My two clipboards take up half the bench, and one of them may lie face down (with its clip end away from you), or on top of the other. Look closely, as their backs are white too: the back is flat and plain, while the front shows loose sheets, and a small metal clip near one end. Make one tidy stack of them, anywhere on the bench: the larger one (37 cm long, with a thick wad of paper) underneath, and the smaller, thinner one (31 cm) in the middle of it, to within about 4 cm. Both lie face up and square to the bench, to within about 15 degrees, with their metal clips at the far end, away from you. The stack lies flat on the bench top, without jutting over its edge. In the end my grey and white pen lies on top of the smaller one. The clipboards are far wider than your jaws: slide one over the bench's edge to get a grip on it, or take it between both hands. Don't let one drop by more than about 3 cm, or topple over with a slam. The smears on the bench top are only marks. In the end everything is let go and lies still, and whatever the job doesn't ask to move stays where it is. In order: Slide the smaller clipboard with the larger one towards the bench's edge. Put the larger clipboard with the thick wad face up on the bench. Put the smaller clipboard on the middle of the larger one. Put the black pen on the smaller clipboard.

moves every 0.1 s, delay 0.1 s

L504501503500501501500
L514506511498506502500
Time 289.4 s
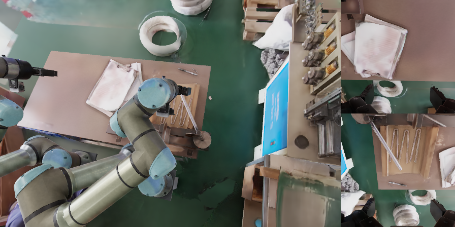C570 R482683339507588548401499517088 L336686367508590543402500518087

L531513523496512504500
L548522534494519506500
L564531541493523508500
L577542544492528510500
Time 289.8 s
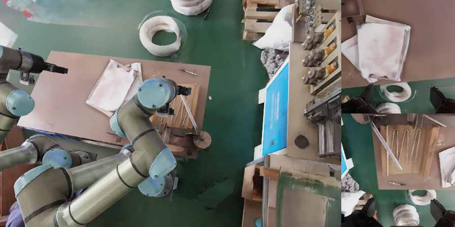C570 R482683339507588548401499517088 L351693378509593536408495538087

L588554543491531510500
L595566539490534511500
L598576532489534510500
L598583524490534510500
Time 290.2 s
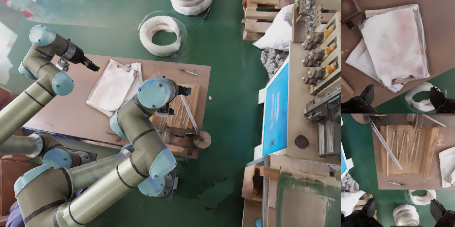C570 R482683339507588548401499517088 L384716393508598520431491572087

L593587514490533508500
L585587505491531508500
L573583498491527507500
L559573493493523505500
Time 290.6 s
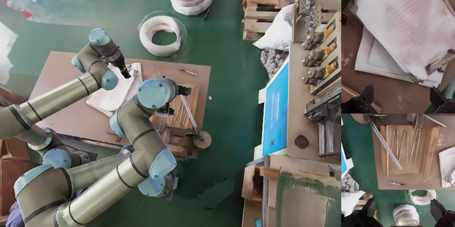C570 R482683339507588548401499517088 L415747396503600506465496594087

L543558492494517503500
L527536494496511502500
L512516498498505501500
L504504499
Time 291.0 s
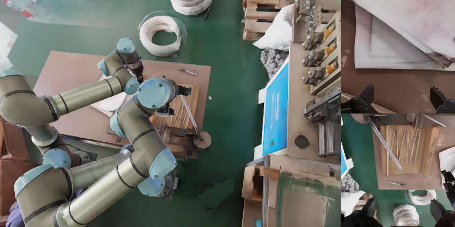C570 R482683339507588548401499517088 L427762394500600500481500598087

hold
hold
hold
L500507500
L500512500
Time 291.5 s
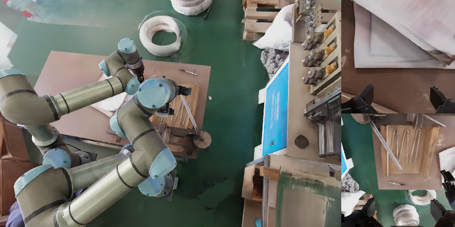C570 R482683339507588548401499517088 L427763394500600500481500598087

L500517500
L500517500
L500518500
L500517500
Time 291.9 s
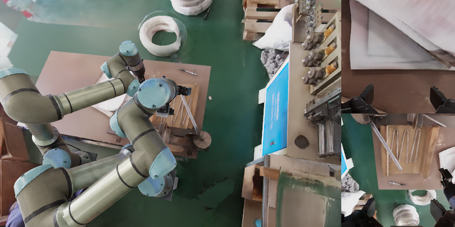C570 R482683339507588548401499517088 L427769394500600500481500598087

L500517500
L500517500
L500518500
L500517500
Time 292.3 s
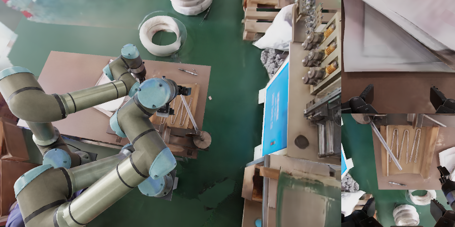C570 R482683339507588548401499517088 L427775394500600500481500598087

L500517500
L500517500
L500518500
L500517500
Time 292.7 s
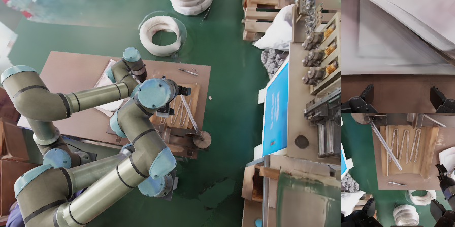C570 R482683339507588548401499517088 L427781395500600500481500598087

L500517499
L500517499
L496513499
L493508499
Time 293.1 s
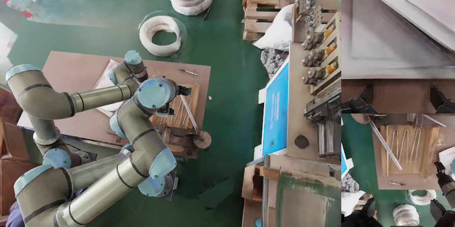C570 R482683339507588548401499517088 L427786394500600500481500598087

L492503499
L493501499
L493499500
L493499501
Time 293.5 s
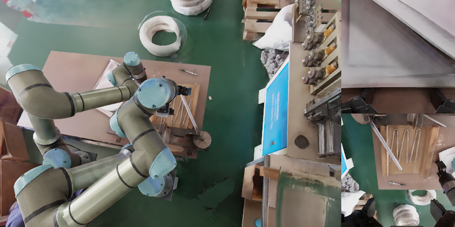C570 R482683339507588548401499517088 L424787394500600500482500598087

L491499503500499500500
L489499503
L485499504501498500500
L484499504
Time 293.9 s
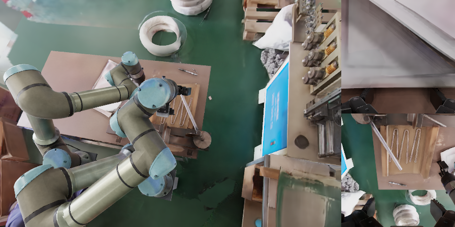C570 R482683339507588548401499517088 L420787395500600500480500598087

L483499505
L483499504500499500500
L483500504500498500500
L483500504
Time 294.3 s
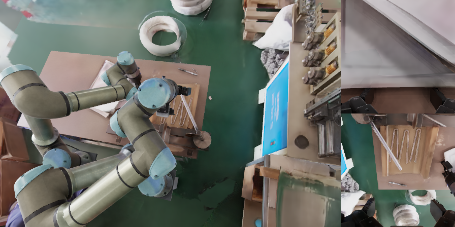C570 R482683339507588548401499517088 L415787396500600500479500598087

L483499504500498500500
L483499504
L483499503
L483499503500499500500
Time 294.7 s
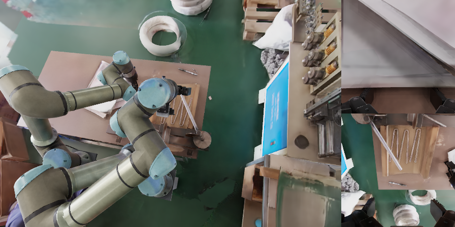C570 R482683339507588548401499517088 L409787397500600500477500597087

L483499503
L483499504500498500500
L483500504
L482500504500498500500
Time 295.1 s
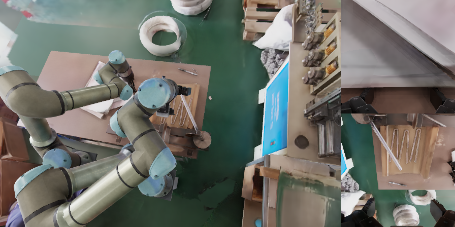C570 R482683339507588548401499517088 L404787398500600500475500597087

L483500503
L483499503500498501500
L483499503
L482499503500498500500
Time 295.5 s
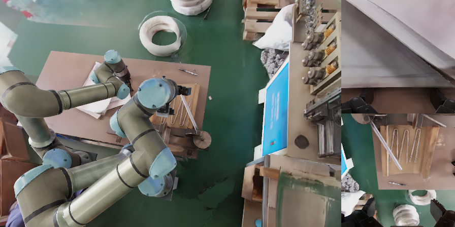C570 R482683339507588548401499517088 L397787399500600500473500596087

L482499503
L483499503500498500500
L483499502
L483500502500498500500
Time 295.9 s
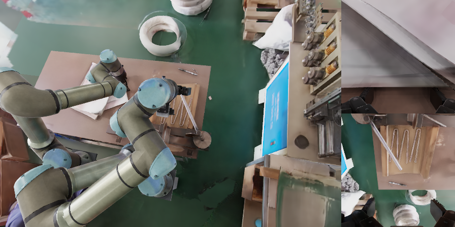C570 R482683339507588548401499517088 L391787400500600500472500596087

L482500502
L483500503500498500500
L483499502
L483499502
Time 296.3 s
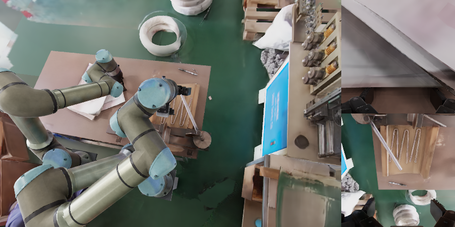C570 R482683339507588548401499517088 L386787401500600500470500595087

L482499502500499500500
L482499503501498500500
L482499502
L483500502500498500500
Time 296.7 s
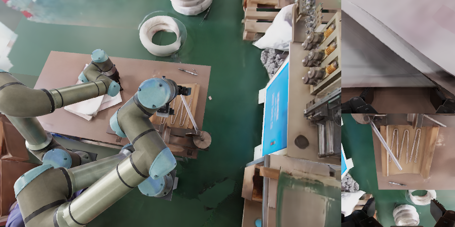C570 R482683339507588548401499517088 L379787401500600500468500595087

L483500502
L483500502
L483500502500499500500
L482499501500498500500
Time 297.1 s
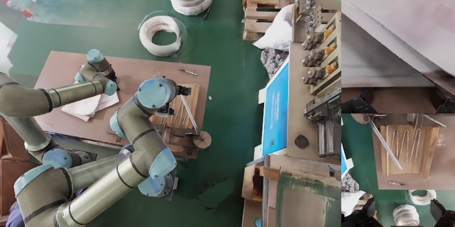C570 R482683339507588548401499517088 L374787402500600500467501594087

L482499501
L483499501500498501500
L489500501
L489500501
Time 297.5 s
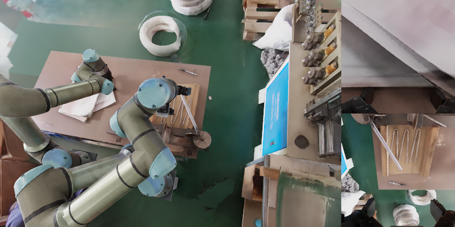C570 R482683339507588548401499517088 L369787402500600500465500594087

L489500501
L487500501
L489499501501499500500
L490499501
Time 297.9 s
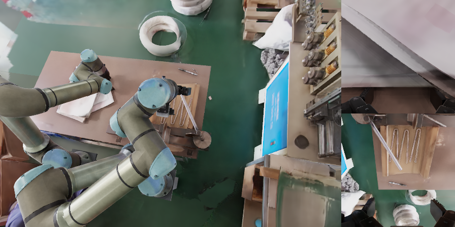C570 R482683339507588548401499517088 L365787402500600500465500594087

L490499501
L492499501
L492500500500499500500
L493500500
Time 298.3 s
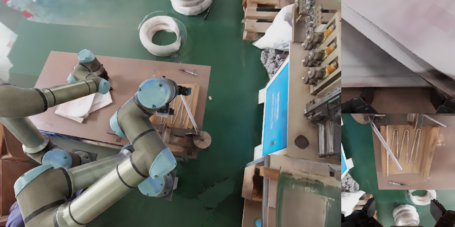C570 R482683339507588548401499517088 L362787403500600500464500593087

L493500500
L494499500
L494499500
L494499500
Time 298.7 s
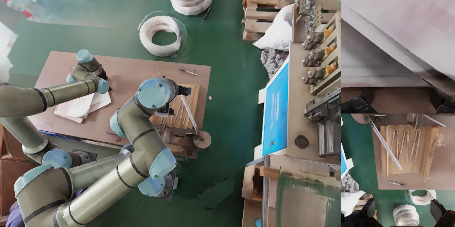C570 R482683339507588548401499517088 L360787403500600500463500593087

L495500500500499500500
L496500500
L496500500
L496500500
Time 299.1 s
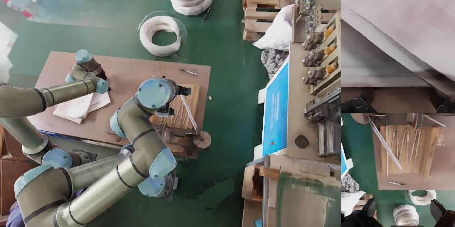C570 R482683339507588548401499517088 L359787403500600500463500593087

L496500500
L496499500
L496499500
L496499500
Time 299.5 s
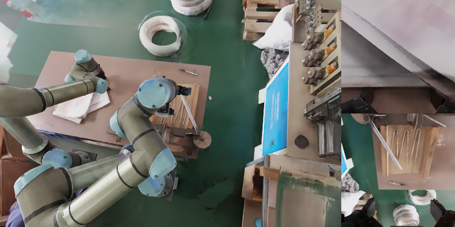C570 R482683339507588548401499517088 L358787403500600500463500593087

L496500500
L496500500
L496500500
L496499500500499500500
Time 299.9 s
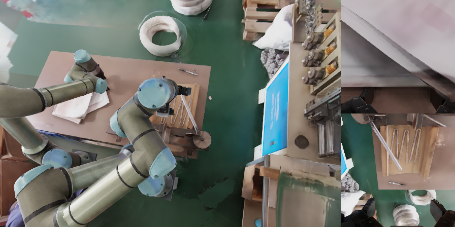C570 R482683339507588548401499517088 L357787403500600500462500593087

L496499500
L497499500
hold
hold
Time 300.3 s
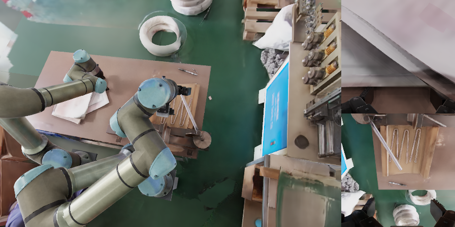C570 R482683339507588548401499517088 L356787403500600500462500592087

hold
L502500495
L505500490
L508500486
L508500486
L507500486
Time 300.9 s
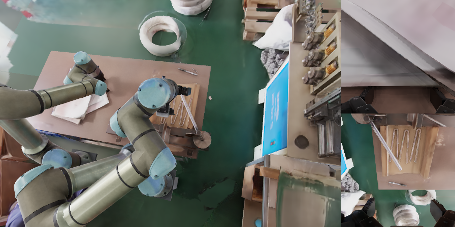C570 R482683339507588548401499517088 L358787398500600500462500592087

L506500486
L501499488
L497499490
L490499495
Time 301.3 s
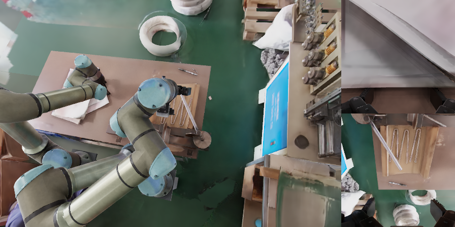C570 R482683339507588548401499517088 L359787394500600500462500592087

L486500497
L483500499
L484500498500499500500
L484500498
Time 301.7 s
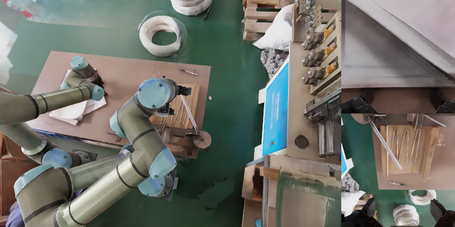C570 R482683339507588548401499517088 L353787393500600500461500592087

L484500498
L484500499
L483500499
L483500498500499500500
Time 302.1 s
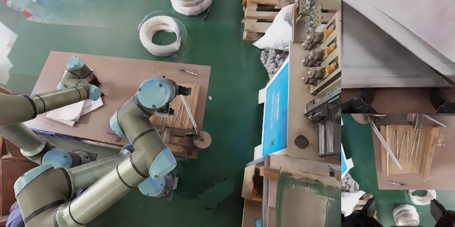C570 R482683339507588548401499517088 L347787392500600500461500592087

L483500498
L484500498
L484500498
L484500498
